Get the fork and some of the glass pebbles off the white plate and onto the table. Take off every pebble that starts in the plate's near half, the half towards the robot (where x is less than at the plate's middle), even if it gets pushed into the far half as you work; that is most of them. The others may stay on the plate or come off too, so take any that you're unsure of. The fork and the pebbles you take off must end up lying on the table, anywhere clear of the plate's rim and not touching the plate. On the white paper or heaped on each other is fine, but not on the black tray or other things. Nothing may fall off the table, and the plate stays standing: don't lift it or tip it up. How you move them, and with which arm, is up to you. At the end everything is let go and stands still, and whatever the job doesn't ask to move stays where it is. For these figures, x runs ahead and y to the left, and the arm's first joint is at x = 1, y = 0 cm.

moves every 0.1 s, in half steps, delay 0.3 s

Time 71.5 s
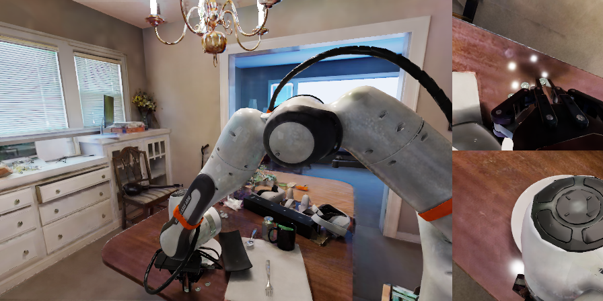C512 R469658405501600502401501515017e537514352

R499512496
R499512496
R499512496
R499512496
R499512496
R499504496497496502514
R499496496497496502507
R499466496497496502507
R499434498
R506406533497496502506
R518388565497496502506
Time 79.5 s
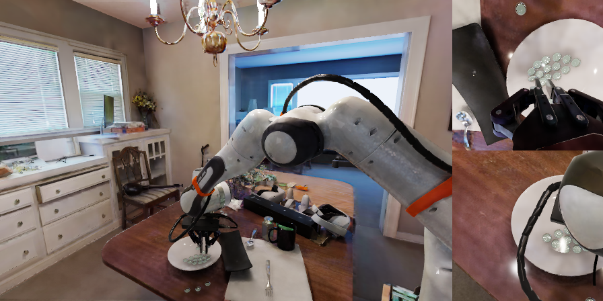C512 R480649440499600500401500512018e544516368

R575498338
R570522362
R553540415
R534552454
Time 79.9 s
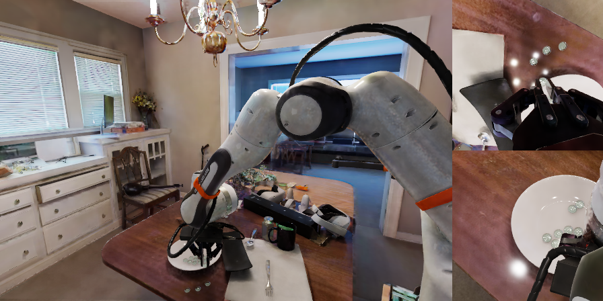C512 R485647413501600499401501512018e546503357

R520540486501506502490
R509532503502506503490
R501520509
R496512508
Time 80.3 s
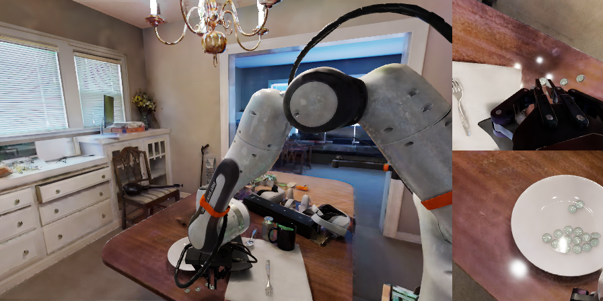C512 R492656402502600500401502512018e546501353

R495508506
R493506507
R493506507
R493506507
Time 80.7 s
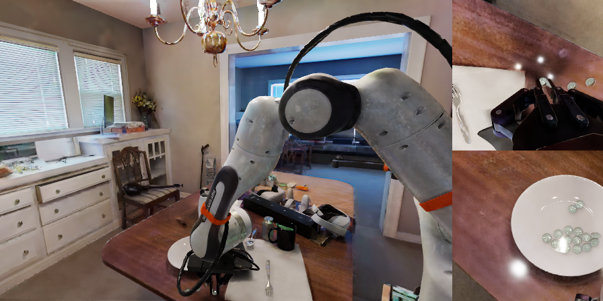C512 R493658402502600500401502513018e545503353

R491504508
R493504507
R493504507
R493504507
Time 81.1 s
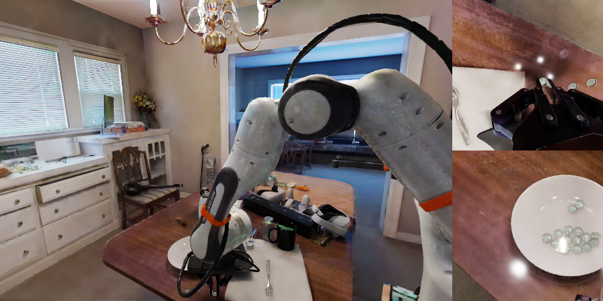C512 R493659402501600500401501513018e544504354

R493504507
R493504507
R493504507
R495504506
R495504506
R496504505
R496504505
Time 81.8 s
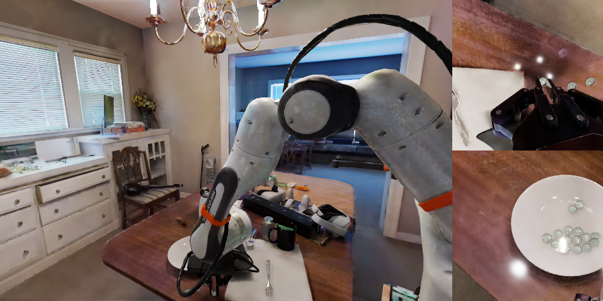C512 R492659402501600500401501514018e544504354

R498500504500500500514
R498494504500500500506
R496458505500504500506
R497422507502506499500
R490400548501520494526
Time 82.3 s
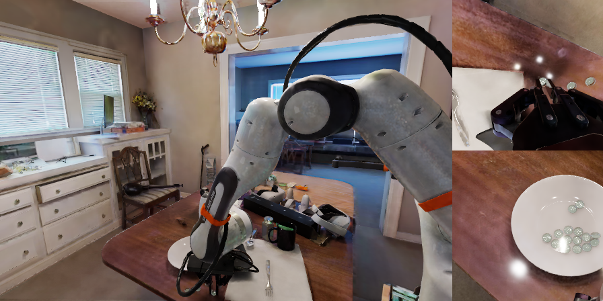C512 R492659402501600500401500514026e545503354

R488384584503532491526
R485406625504540488523
R481438652506542484513
R480474667507542483500
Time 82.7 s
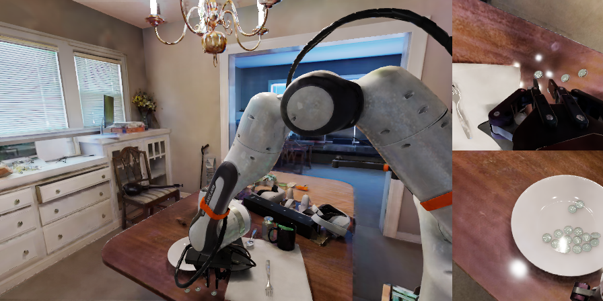C512 R490651408500600501402500521037e546502354

R477502677509542482500
R478532654511544480500
R481548627512544479500
R485550581511536480500
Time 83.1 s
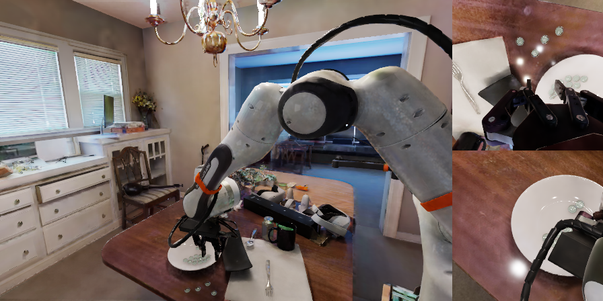C512 R487642429504600502409503542050e545505357

R486542544509526484500
R489522522506516488500
R495502513505508489500
R500486510504506492500
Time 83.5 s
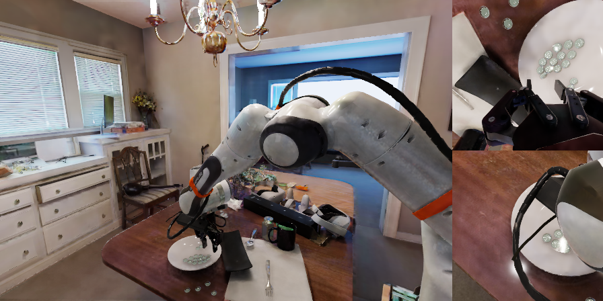C512 R485650444511599505419506558050e540518363

R501480509503504493500
R505480507503502493500
R506480505502502492500
R508482504502502492500
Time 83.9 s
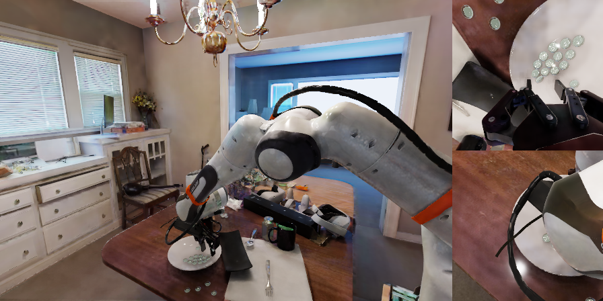C512 R483653445511599505421506561050e538522363

R508482504502502492500
R508484504502502492500
R507484503502502492500
R508484504502502492500
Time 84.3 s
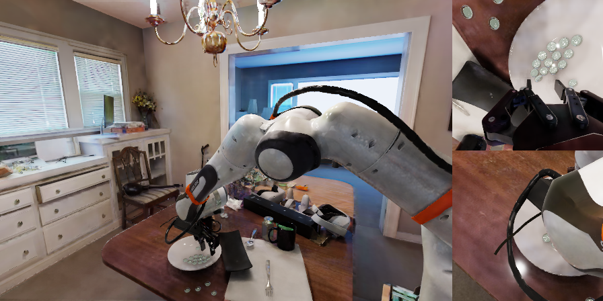C512 R483652445512599505421506561050e538522363

R506484505503502493500
R506484505503502493500
R506484505503502493500
R506484505503502493500
R506484505503502493500
R506484505503502493500
R507486503503502493500
R506488501501500494500
R503494498
R503496498
R504496499
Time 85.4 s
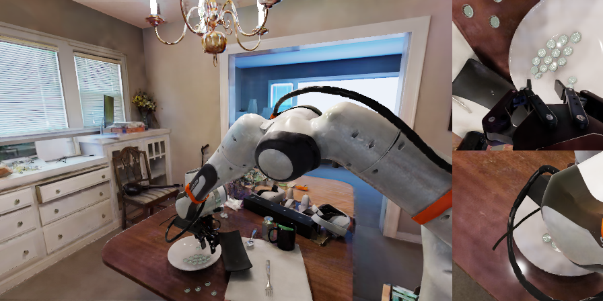C512 R484651446513599506422507562050e538522363

R504496499
R504496499
R502498499
hold
hold
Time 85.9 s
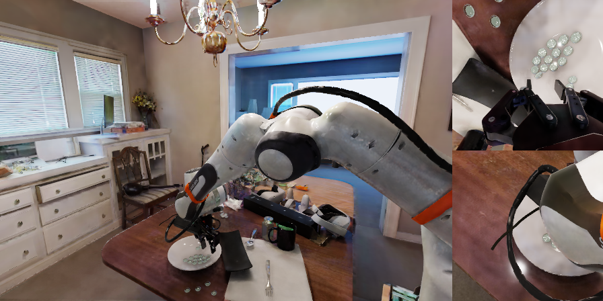C512 R484651446514599506421508561050e538522363

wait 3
R498502494
R498506490503500501500
R498510490
R500514493
R503518498
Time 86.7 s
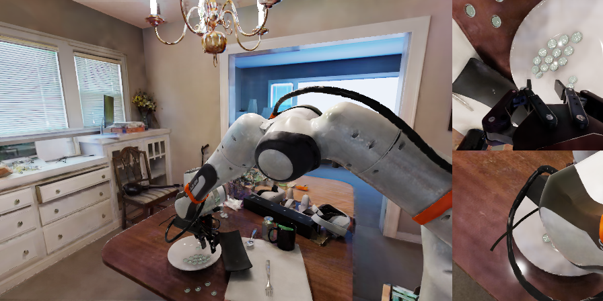C512 R484651445515599506421508561050e538522363

R506520501
R505522504
R502520503
R502520503
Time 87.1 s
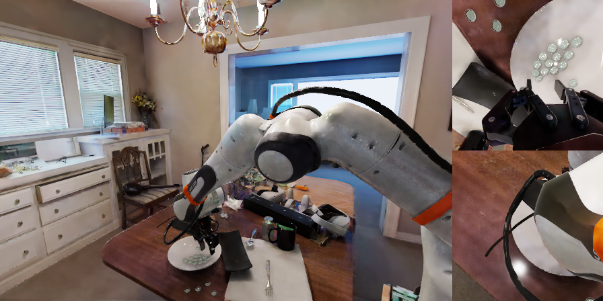C512 R484652444515599506422509561050e537523362

R499518503
R499516503
R498516504503500505500
R498514504503500505500
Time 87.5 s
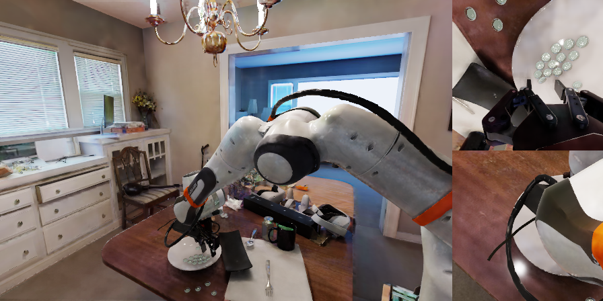C512 R485653443516598505422510561050e537524362

R495512503503500505500
R495510503503500505500
R495510503503500505500
R495510503503500505500
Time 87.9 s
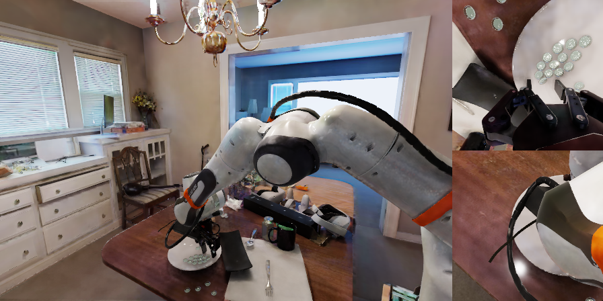C512 R485654443517598505422510562050e537524362

R495510503503500505500
R497510502
R499506498
R501506494
R503504493
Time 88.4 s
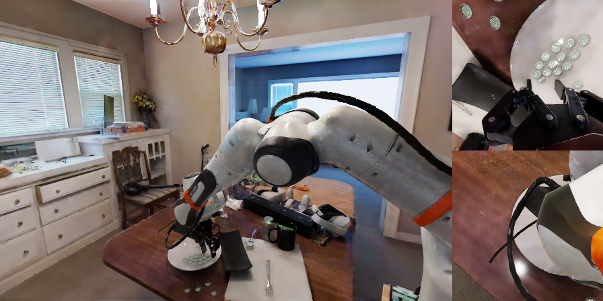C512 R484655444515599507422508562050e537524362

R503504493
R502504492
R502504492
R502504492
R503504493
R503504493
R503504493
R503504493
R502504492
R503504493
R504504492497500502460
R504502492497500502460
R504502492497500502460
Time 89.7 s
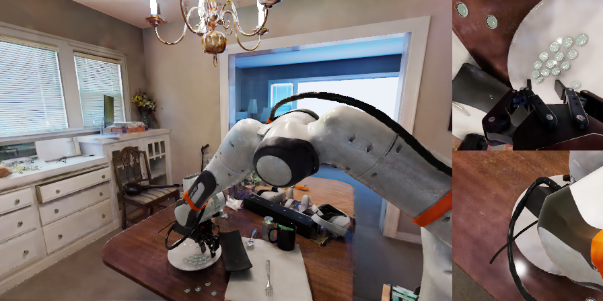C512 R484655445515599508421507561050e537525362

R504502492497500502464
R504502492497500502475
R503500493497500502483
R503476491497504502483
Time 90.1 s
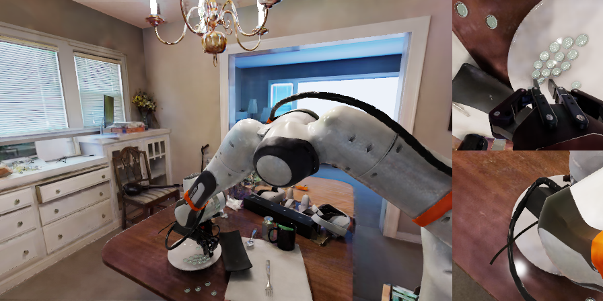C512 R484655445515599508421507561017e537525362

R503452486498508504483
R504432439497518507490
R505416395495528511490
R507424349496534512490
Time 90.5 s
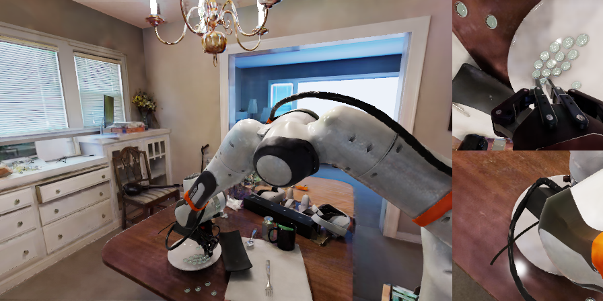C512 R484655445515599508422506562017e537522361

R512438321496538515490
R520458311496540515490
R527472311495540513490
R528500337495540513490
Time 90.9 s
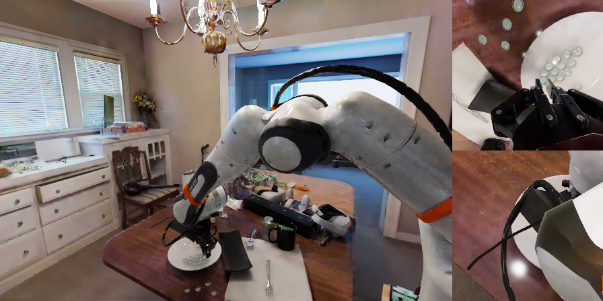C512 R482647429511599506431503573017e539513354

R527522364495542513490
R521542418495542513490
R513552459495540513490
R504542492495530511490
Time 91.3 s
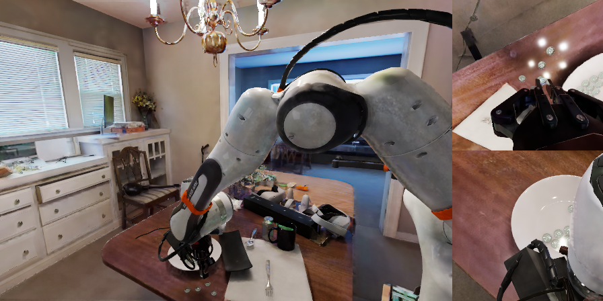C512 R484649403506600503446501584017e541504343

R497532509497518507490
R490520514497510507490
R485512510499506506490
R481506508497504507490
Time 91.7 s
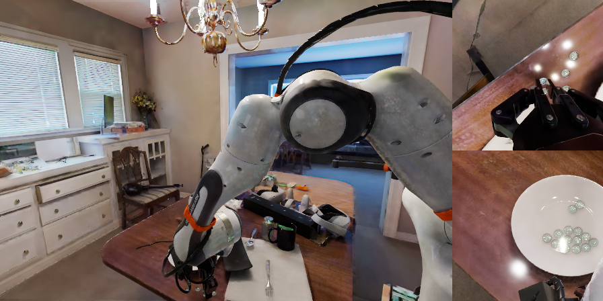C512 R487657396503600501460500592017e540504341

R480506506498504504490
R481508508
R481512508
R481512508
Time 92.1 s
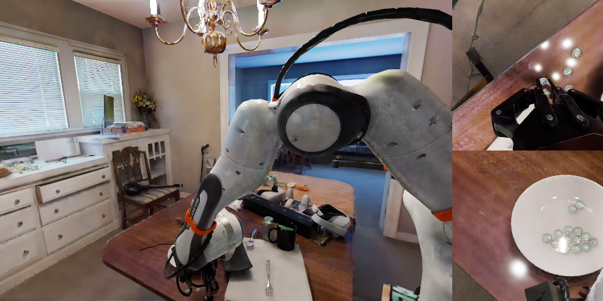C512 R488658397502600501461499592017e539506342

R481512508
R481512508
R481512508
R485512506
R487512506
R489512505
R489512505
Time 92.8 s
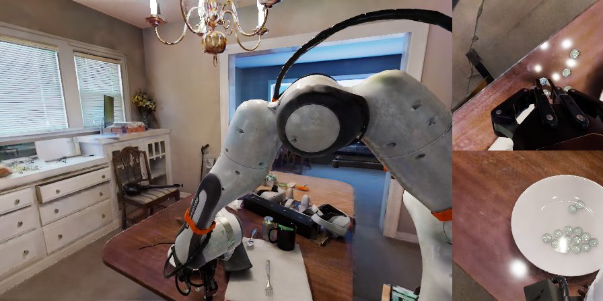C512 R487658397501600501462499593017e539506342

R489504505497500502514
R489494505497500502507
R489460505498500501507
R488422508497500499500
R488402552498500494526
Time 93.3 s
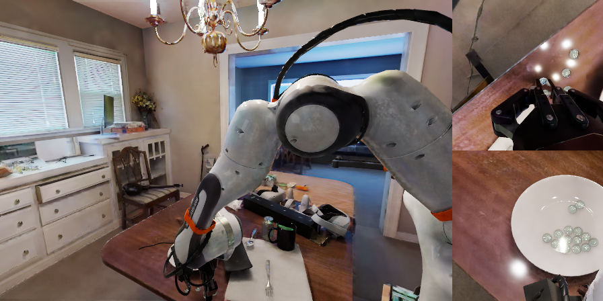C512 R487658397501600501462499593024e540505342

R489388593498500487526
R491410635497500482523
R494440663496500481513
R492474678497500478500
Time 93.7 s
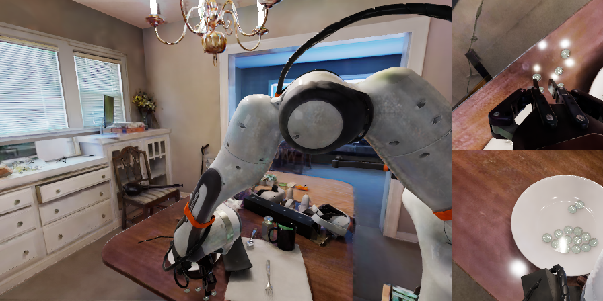C512 R485651402503600502462499593037e540504343

R492502688498498477500
R490530661500496476500
R488548630502494474500
R485550581501492477500
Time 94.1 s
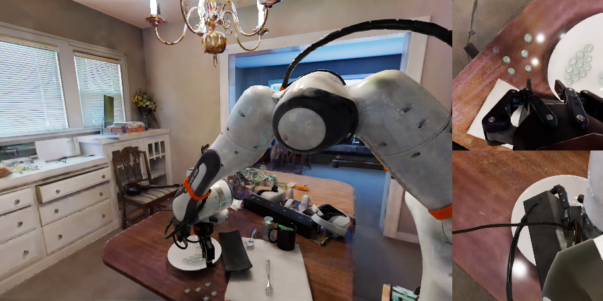C512 R485643425510600500465503594050e540508350

R484542543501492480500
R486522522501494484500
R487502514500496490500
R493486515500498493500
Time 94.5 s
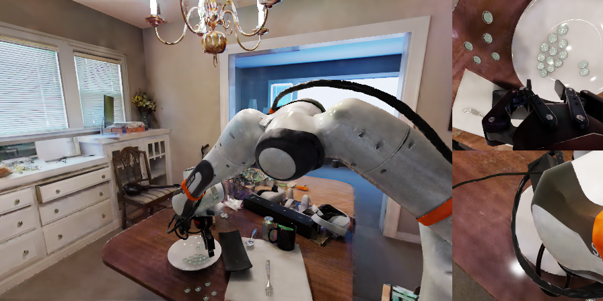C512 R485651439518598500464507593050e536521359

R499478513500498493500
R502478513500498493500
R504480512500498493500
R505482511501498494500
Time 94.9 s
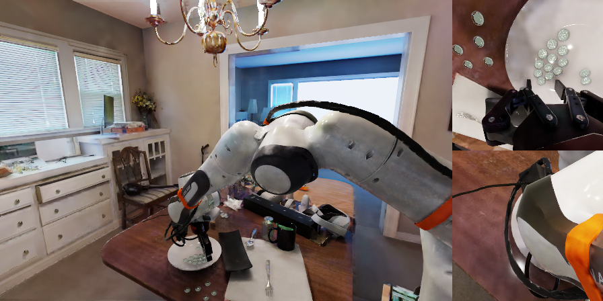C512 R483654440520598501463507593050e535527360

R505482511501500494500
R505482511501500494500
R505482511501498494500
R505482511500498493500
R505482511500498493500
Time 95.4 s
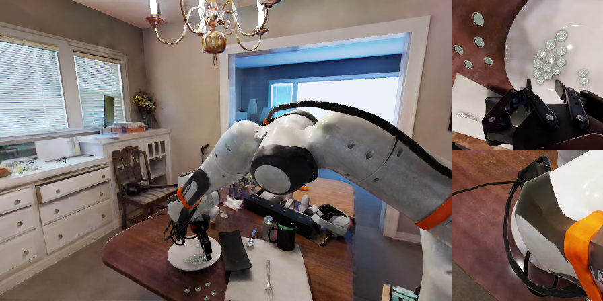C512 R483653440520598501464507593050e535527360

R505482511500498493500
R505482511501498494500
R505482511501498494500
R504484509
R503488505
R503488505
R503488505
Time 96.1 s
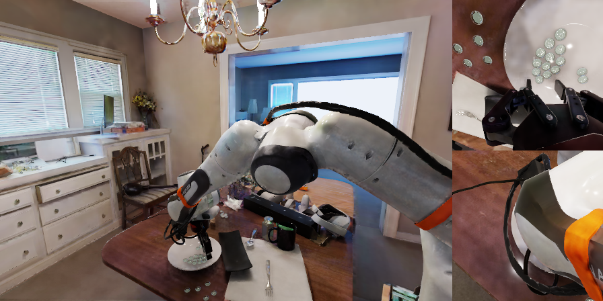C512 R483652440521598501463507593050e535527360

R503488505
R503488505
R503488505
R502490503
R499492503
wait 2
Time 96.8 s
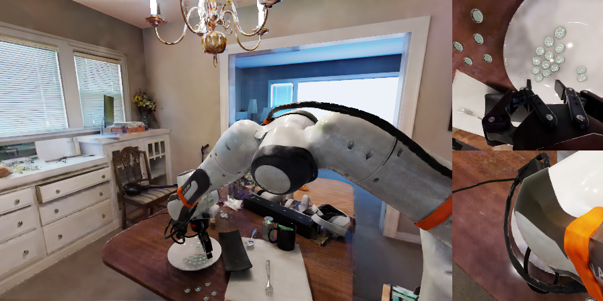C512 R484651441522598501463507593050e535526360

hold
hold
R503508498
R504514495
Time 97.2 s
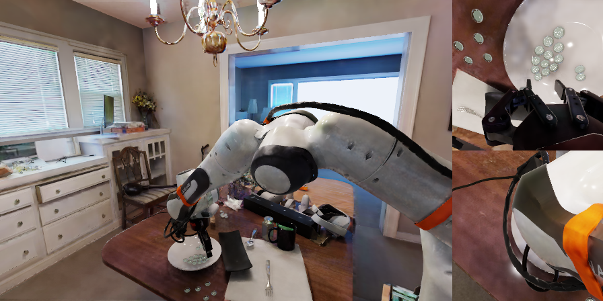C512 R483651441522597501463507593050e535527360

R502518496
R502520496
R499520498
R496518498
R494516499
R493516497
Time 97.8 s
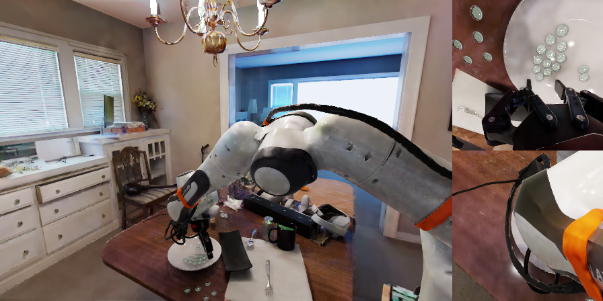C512 R485653441524597501463508593050e535527360

R493514497
R492514498502500506500
R492512498502500506500
R492512498502500506500
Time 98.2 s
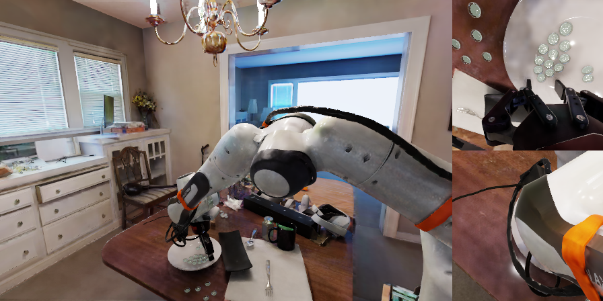C512 R485654440524597501463509593050e534528360

R492512498502500506500
R492512498502500506500
R493512497
R498510494
R503508493
R504506492
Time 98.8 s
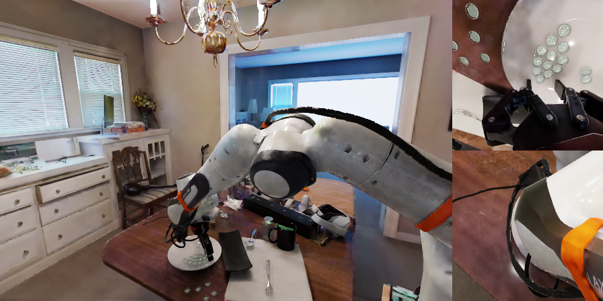C512 R484655441523597502462507592050e534529360

R504506492
R504506492
R504506492
R504506492
R504506492
R504506492
R504506492
R504504492
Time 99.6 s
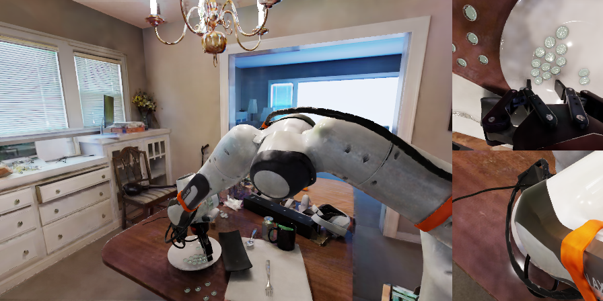C512 R484655441522597503462506592050e534529360

R504504492
R504504492498502501460
R503502491498502501460
R504502492498502501460
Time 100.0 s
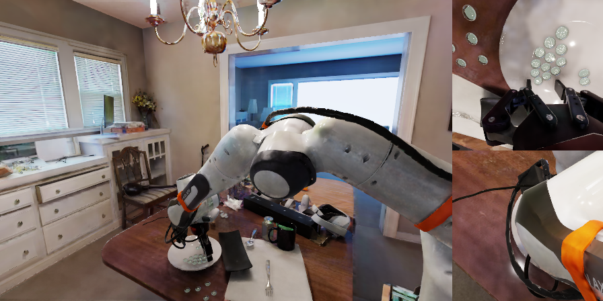C512 R484655441522597503462506592050e534529360

R504502492498502501464
R505502494497502499475
R505502494497500499483
R505476494497500502483
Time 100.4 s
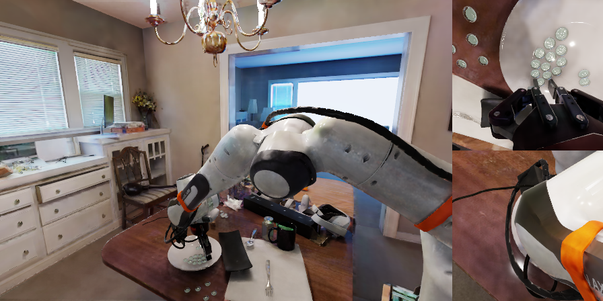C512 R483655441522598503463506593017e534529360

R505452494497498502483
R522434451496494508490
R537416409495490513490
R554422363494486516490
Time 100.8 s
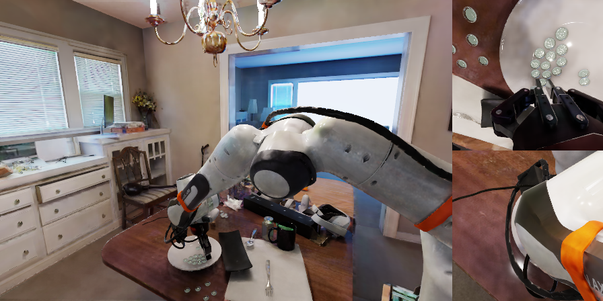C512 R484655441522598502463506593017e535526359

R567432327493484517490
R578450310493484517490
R585464307493484517490
R581492329493484517490
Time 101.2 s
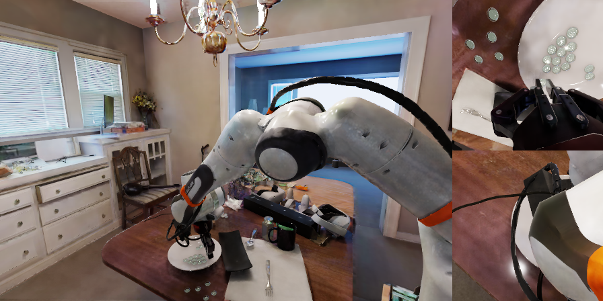C512 R487648430516599503459504591017e538515353

R572512355494484519490
R552530410494484519490
R534540457496484519490
R516532491497490514490
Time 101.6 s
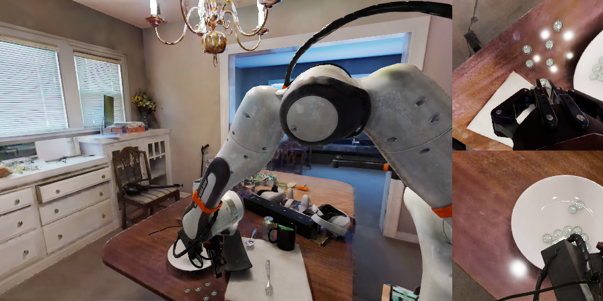C512 R497650404509600502453503588017e543501345

R505522511497494509490
R497510517499496506490
R491506516
R489504512
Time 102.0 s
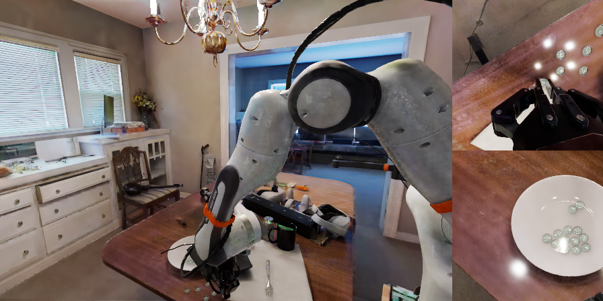C512 R502657397502600500448501585017e545499346

R488506511
R489508512
R490510514
R493510515
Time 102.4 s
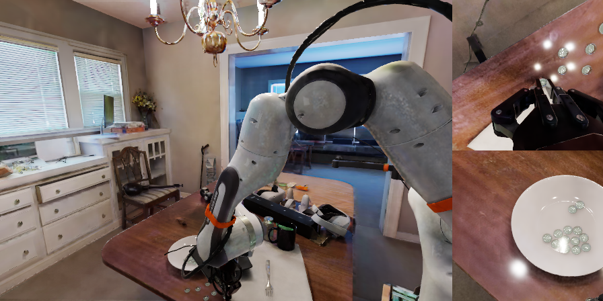C512 R502658397501600500448500585017e545500347

R494512516
R494510516
R494510516
R493510515
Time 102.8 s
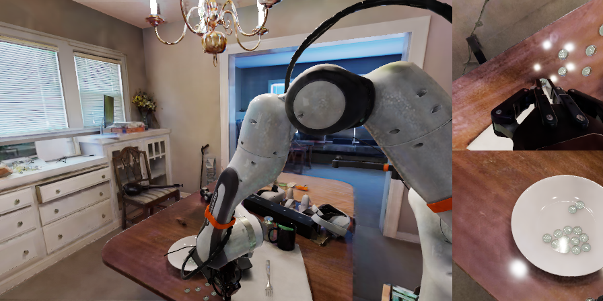C512 R502658396501600501448500585017e545500347

R493510515
R493510515
R493510515
R493510515
R493510515
R493504515498498501514
R493496515498498501507
R494462516498494501507
R493426517498490501500
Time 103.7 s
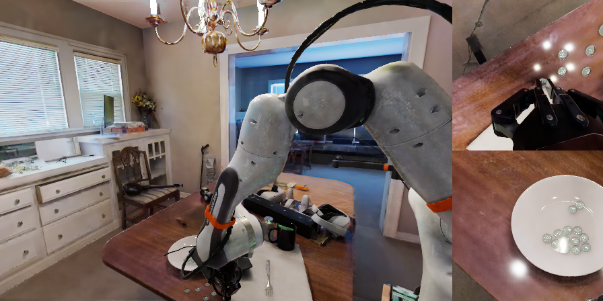C512 R502658397501600501448500585017e545500347

R471404557498476501506
R454392588497462499506
R438412621496454498500
R429438647496450498500
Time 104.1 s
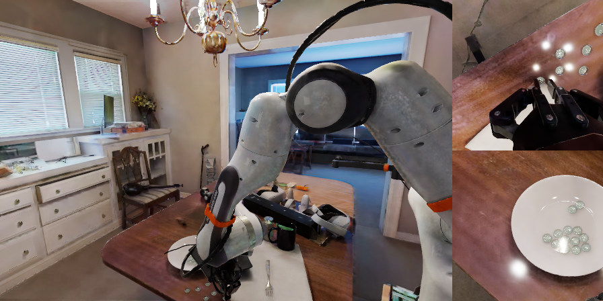C512 R501655399500600502445499583025e546499348

R426468663497450495500
R423492673498448494500
R418516673498448494500
R412530671498446494500
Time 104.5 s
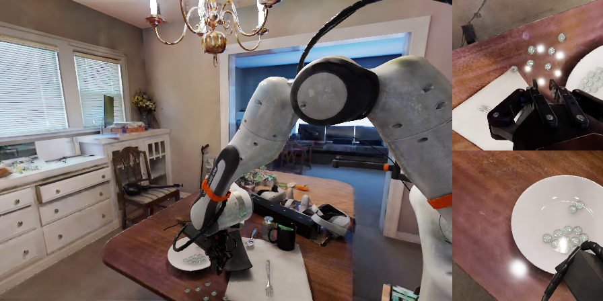C512 R491643415498600500428498570030e548499352

R424550643500446493500
R437562617500446493500
R459560575500454493500
R472550544500462493500
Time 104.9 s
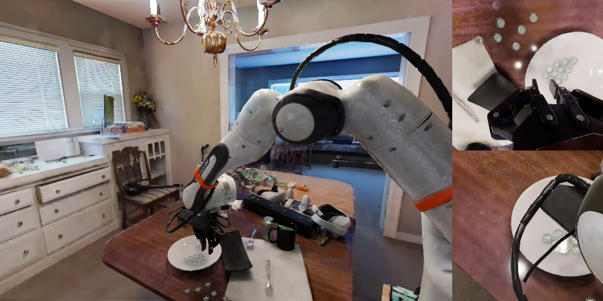C512 R481644438498600500414498551030e545510363

R483528524498474494500
R490508517498482494500
R493494515498488494500
R497488514498492494500
